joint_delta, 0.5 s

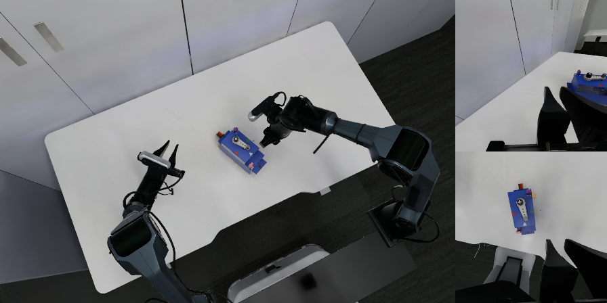R joints 30 115 -83 -3 55 14, 362 -98 218, 10 3 -99, 31 -95 0, 29. L joints 8 131 -57 60 -66 -10, 466 198 191, 67 -70 -25, -74 -67 -10, 22. Camera 132 192 1229, 23 -13 -96, -43 -90 2

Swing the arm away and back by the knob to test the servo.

R544593406495506505501 L504498494504508510499
